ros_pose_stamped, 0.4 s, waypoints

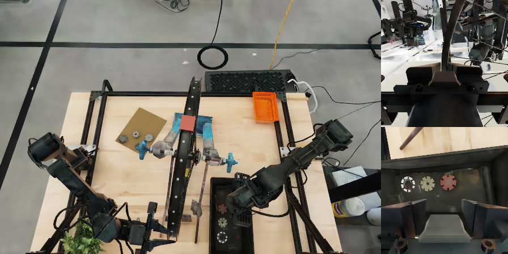R -183 -169 127, -16 24 -96, 97 -13 -20, 50. L -295 44 270, -15 -99 -1, 98 -15 10, 11. Camera -290 -5 1033, 42 0 -91, 0 -100 1
right_pose: {position: {x: -0.1830, y: -0.1687, z: 0.1271}, orientation: {x: -0.751, y: -0.644, z: -0.019, w: 0.146}}
right_gripper: {position: 0.0501}
left_pose: {position: {x: -0.2954, y: 0.0440, z: 0.2699}, orientation: {x: 0.560, y: 0.437, z: -0.511, w: 0.483}}
left_gripper: {position: 0.0112}

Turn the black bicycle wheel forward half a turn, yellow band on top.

right_pose: {position: {x: -0.1063, y: -0.2338, z: 0.1444}, orientation: {x: -0.883, y: -0.407, z: -0.004, w: 0.234}}
right_gripper: {position: 0.0660}
left_pose: {position: {x: -0.2942, y: 0.0449, z: 0.2898}, orientation: {x: 0.544, y: 0.461, z: -0.528, w: 0.461}}
left_gripper: {position: 0.0082}
